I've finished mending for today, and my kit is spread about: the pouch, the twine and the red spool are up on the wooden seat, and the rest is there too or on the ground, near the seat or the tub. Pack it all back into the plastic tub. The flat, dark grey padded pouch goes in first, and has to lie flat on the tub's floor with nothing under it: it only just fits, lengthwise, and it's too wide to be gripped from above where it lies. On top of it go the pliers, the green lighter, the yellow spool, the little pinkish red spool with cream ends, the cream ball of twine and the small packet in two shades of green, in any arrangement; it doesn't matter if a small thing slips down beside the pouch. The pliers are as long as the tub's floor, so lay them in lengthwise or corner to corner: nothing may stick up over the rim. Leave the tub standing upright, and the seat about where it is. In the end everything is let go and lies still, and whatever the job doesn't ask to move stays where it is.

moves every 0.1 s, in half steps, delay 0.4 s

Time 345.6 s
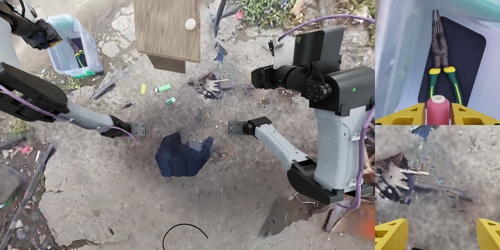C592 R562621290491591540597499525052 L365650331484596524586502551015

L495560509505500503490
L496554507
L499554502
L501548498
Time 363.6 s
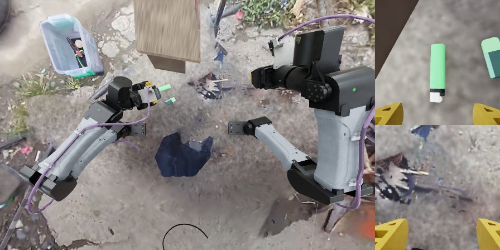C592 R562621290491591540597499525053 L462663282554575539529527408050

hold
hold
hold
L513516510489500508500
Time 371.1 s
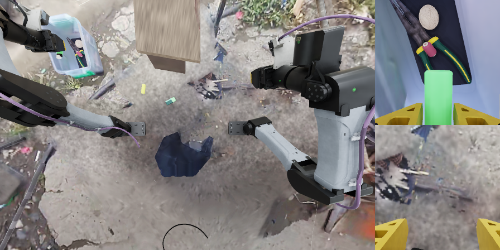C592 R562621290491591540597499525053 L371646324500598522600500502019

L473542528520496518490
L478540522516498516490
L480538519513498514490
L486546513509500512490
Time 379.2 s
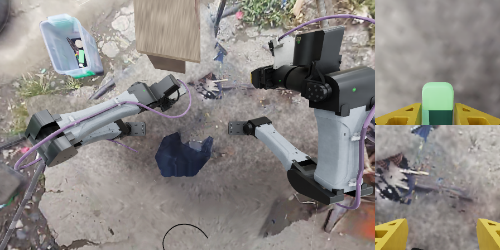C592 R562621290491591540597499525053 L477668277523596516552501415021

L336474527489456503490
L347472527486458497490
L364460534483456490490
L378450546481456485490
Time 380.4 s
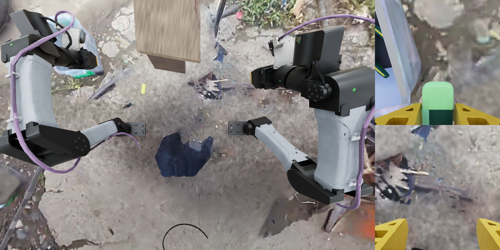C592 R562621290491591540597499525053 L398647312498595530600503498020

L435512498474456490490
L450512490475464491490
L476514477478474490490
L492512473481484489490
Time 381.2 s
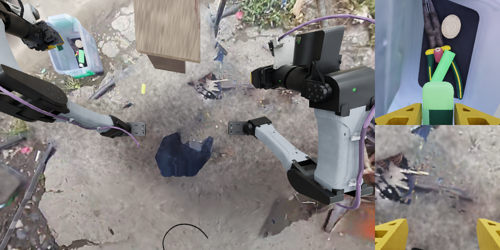C592 R562621290491591540597499525053 L369645326491598518591501542020

L503512479487496490490
L504510481490496494490
L507504488493498496490
L507500492
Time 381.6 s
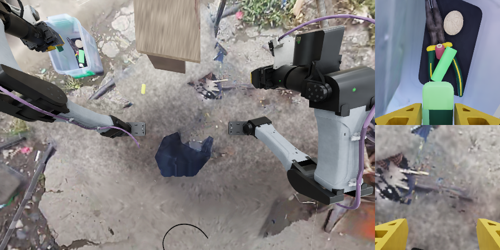C592 R562621290491591540597499525053 L369646325491598516590501544020

L504500497
hold
hold
hold
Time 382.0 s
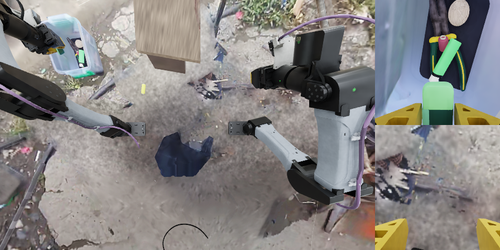C592 R562621290491591540597499525053 L369647323494599511589500546020

L499522502
L499546502
L497574501
L495590504
L490584513510500503490
L486574517511500504490
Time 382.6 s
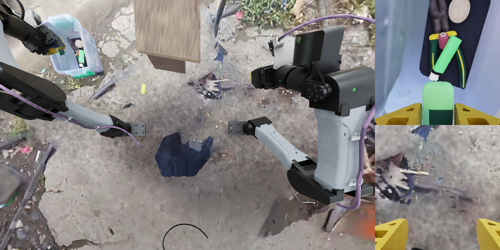C592 R562621290491591540597499525053 L369648322494599510589500546020

L484562521510500506490
L485556519511500504490
L488554514510500503490
L490554510508500502490
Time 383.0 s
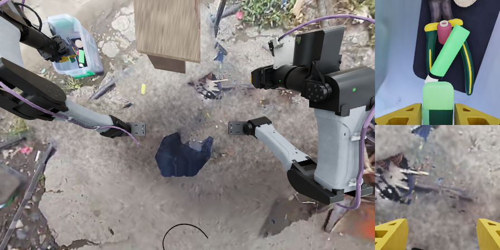C592 R562621290491591540597499525053 L371660320497600506589500546020

L491546511506500501490
L491538511506500501490
L493526508506500501514
L496520507506500501513
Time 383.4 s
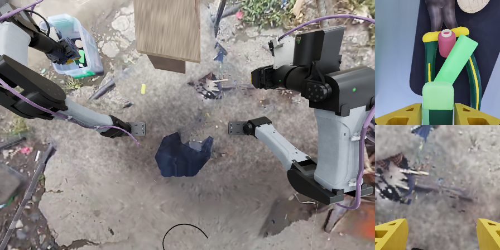C592 R562621290491591540597499525053 L370667320495600508588500547020

L497518505504500500511
L498516503
L498516503
L498516503
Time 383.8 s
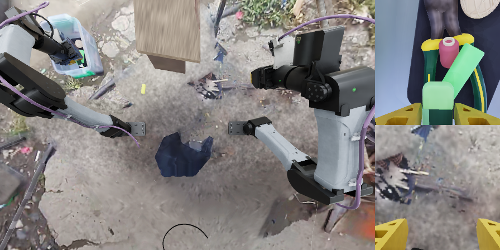C592 R562621290491591540597499525053 L369670321495599509588500547026

L498480503
L498442503
L499402506
L499370506503502502500
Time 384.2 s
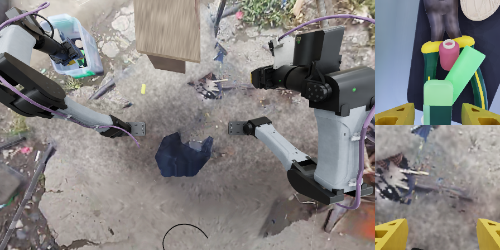C592 R562621290491591540597499525053 L369671322494599510588500547032

L518352492506512497500
L538344473508522493500
L591378441517536491500
L633412419525546491500
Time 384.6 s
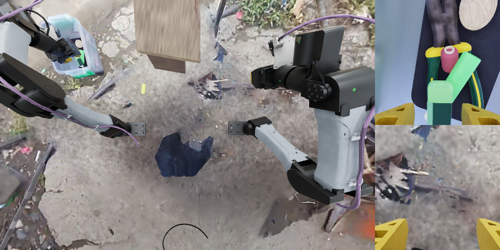C592 R562621290491591540597499525053 L367665324493599512588500547032

L666458401527548492507
L666484417532548493507
L659500438538544494507
L648508445541538493500
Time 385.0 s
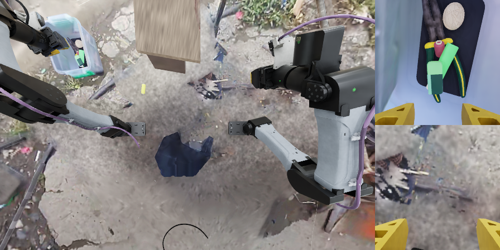C592 R562621290491591540597499525053 L372649321495598518592497540032

L645514446542534494505
L644518448542532494500
L639522449541528493505
L631524450539526492500
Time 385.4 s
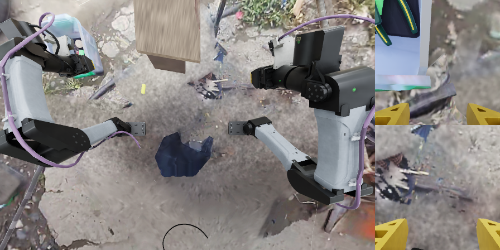C592 R562621290491591540597499525053 L398650302505596526598490520041

L610522459536518493500
L590518466531512494500
L564510481528502495500
L546504492524494495500
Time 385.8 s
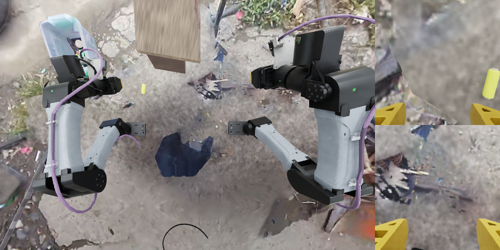C592 R562621290491591540597499525053 L422656289514591539599487497047

L519496506521488496500
L505486516516486495500
L497480521516486495500
L500480521514492496500
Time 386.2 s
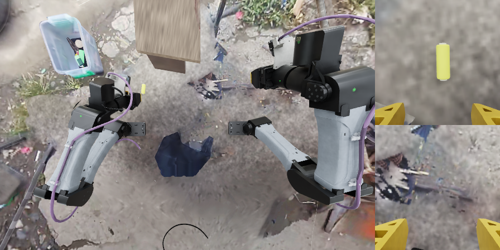C592 R562621290491591540597499525053 L439662279523586545597485479048

L501480519514494496500
L502480517514496496500
L504482514512498495500
L503488511508500498500
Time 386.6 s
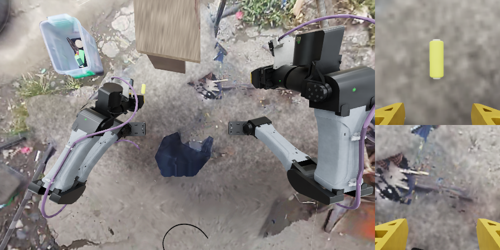C592 R562621290491591540597499525053 L441663278521585547597486481048

L502494505
L501498503
hold
hold
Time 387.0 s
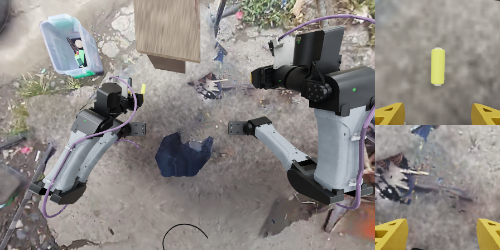C592 R562621290491591540597499525053 L440661280521583552598485484048

hold
L507520513489502508500
L513542526476504514500
L517560539465504522500
L521558548465506522500
L522534551478506515500
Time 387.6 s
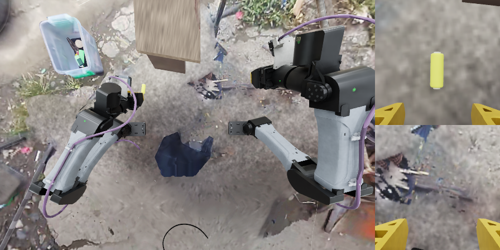C592 R562621290491591540597499525053 L441661281521582553598485484048

L519522548485504510500
L513518535489504508500
L506522522486502508500
L500520512486502508500
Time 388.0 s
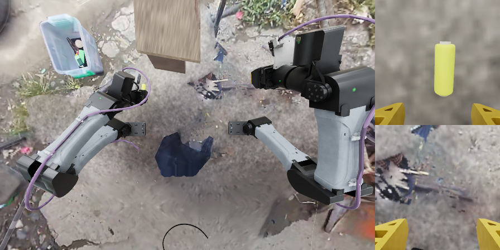C592 R562621290491591540597499525053 L442674283510595530599495484048

L499512506489500508500
L499506506490500506500
L498504503490500506500
L496506503491500504500
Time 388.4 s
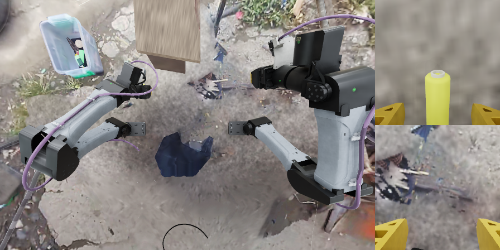C592 R562621290491591540597499525053 L444679288506597522599498483048

L496508500494500503500
L497506498494500503500
L497508498494500503500
L497508498494500503460
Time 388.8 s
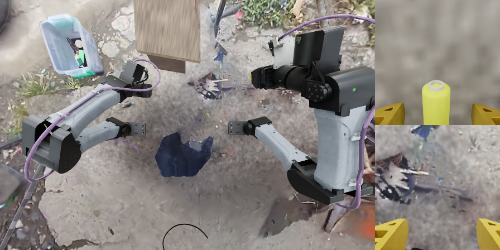C592 R562621290491591540597499525053 L444681288504598519599500483048

L497506498494500503460
L491508495494500506473
L492508493493500505484
L492508493493500505484
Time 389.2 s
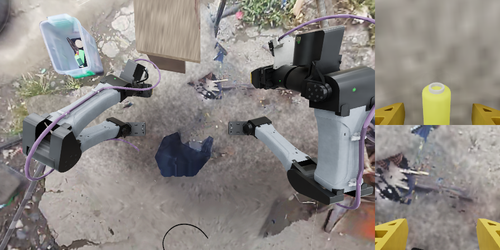C592 R562621290491591540597499525053 L444681289504598518599499483038

L492508493494500506484
L492494493495500504490
L492482493495500504490
L486456497494498503490
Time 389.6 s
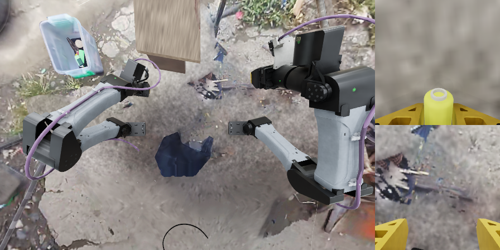C592 R562621290491591540597499525053 L445681289504598519599499483017

L481430501494496503490
L448410514492488502490
L417404522486482501490
L384416527478476502490
L379428524473476499490
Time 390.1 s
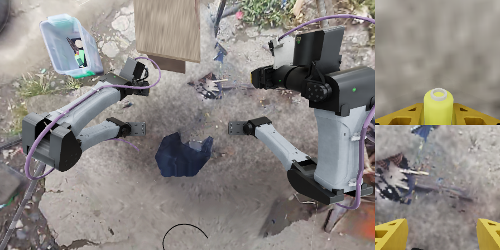C592 R562621290491591540597499525053 L445678291504598519599499484017

L381442520471478495490
L386450519468478491490
L389450522472476489490
L391450526475472488490
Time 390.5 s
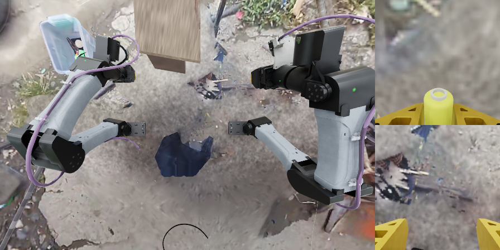C592 R562621290491591540597499525053 L430662303500597524600500501017

L391460526477470487490
L391468523479468488490
L394480516480468491490
L398488514481468494490
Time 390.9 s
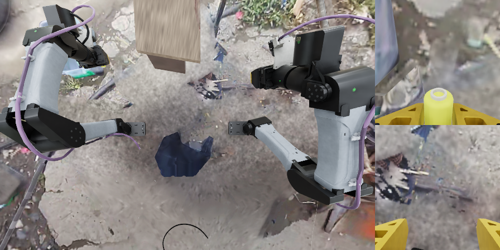C592 R562621290491591540597499525053 L406653314495598517598501521017

L414496507482472495490
L426502502484474496490
L445504492484478496490
L458506488484482496490
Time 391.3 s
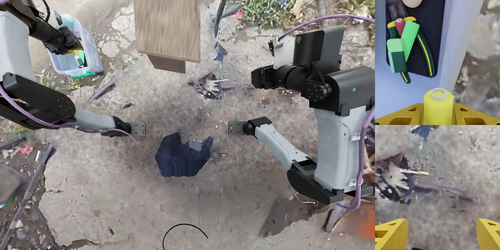C592 R562621290491591540597499525053 L383647324492599515592501540017

L483506481485488494490
L500506475485492494490
L511506472486494492490
L512506475486496492490
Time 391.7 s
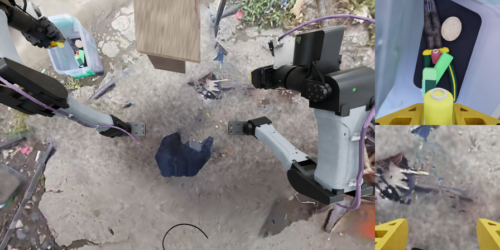C592 R562621290491591540597499525053 L369647329489599513586503550017

L513506477486496492490
L513506477488496493490
L512506479488496493490
L510506483491498495490
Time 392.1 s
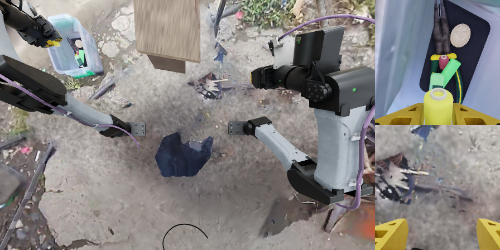C592 R562621290491591540597499525053 L366647330488599512585504553017

L507504488494498494490
L503502495
hold
hold
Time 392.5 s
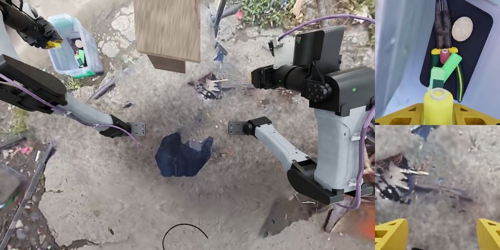C592 R562621290491591540597499525053 L367647328489599508584505554017

hold
hold
L499528502502502501490
L498556503
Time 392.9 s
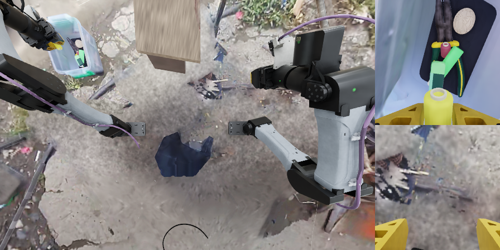C592 R562621290491591540597499525053 L368647327491599505584505554017

L498586503
L494594510507504504490
L489578519510504506490
L486564524514504508490
L485554526514504508490
L489556519510504506490
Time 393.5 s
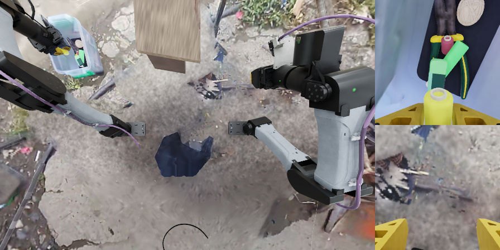C592 R562621290491591540597499525053 L369654324493600501584505554017

L489546515509504505490
L490538513507504504490
L493526512507504504514
L495520509505504503513
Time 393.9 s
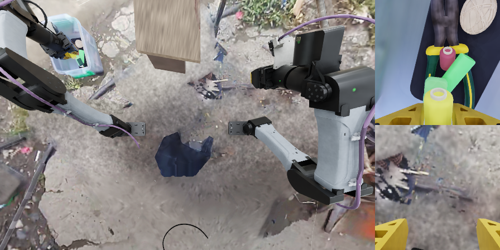C592 R562621290491591540597499525053 L368665325492600503584505554017

L499518506503504502511
L500516504
L500516504
L500516504
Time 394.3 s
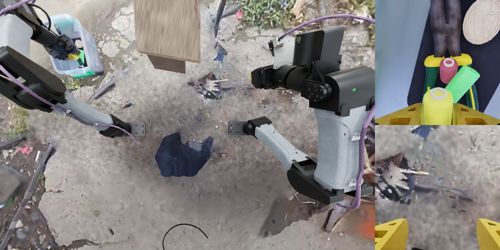C592 R562621290491591540597499525053 L368669326491599505584505555024

L500484504
L500450504
L501412507
L501382507
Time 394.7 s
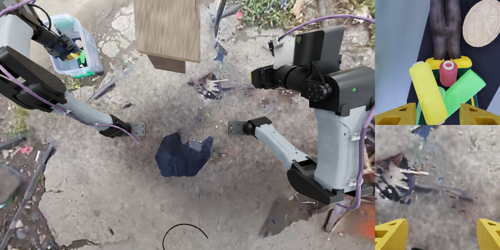C592 R562621290491591540597499525053 L367669326491599505584505554029

L507362495502502501500
L519354479500502500500
L540362445502504501500
L555366419503504502500
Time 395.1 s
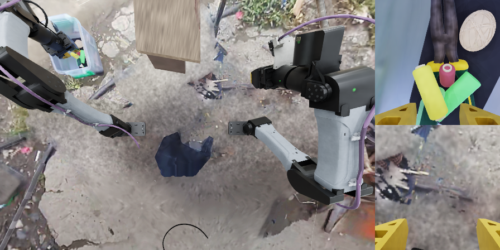C592 R562621290491591540597499525053 L366664328489599508584505554029

L563378405505504503500
L562396406506504501500
L552428424504504500500
L544452438
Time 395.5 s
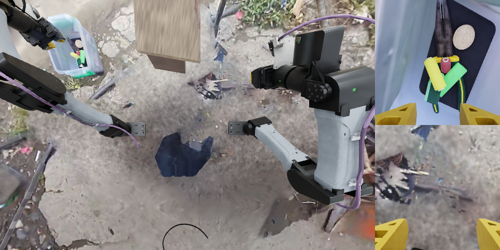C592 R562621290491591540597499525053 L366648328488599511584505554029

L533468457
L524476470
L520478477
L519478479
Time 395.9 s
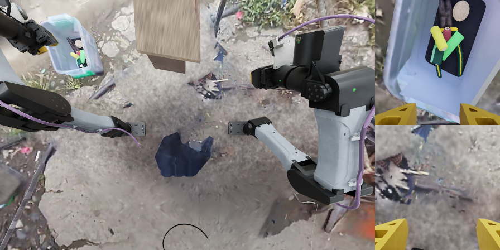C592 R562621290491591540597499525053 L372633318485598515584505553029

L519478479
L519476479
L515478481
L511484488
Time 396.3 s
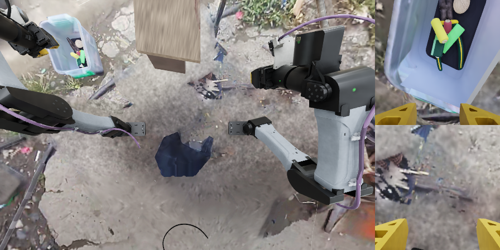C592 R562621290491591540597499525053 L373633316485598515585505553029

L505494496
L502502501
L501504503
L500504504
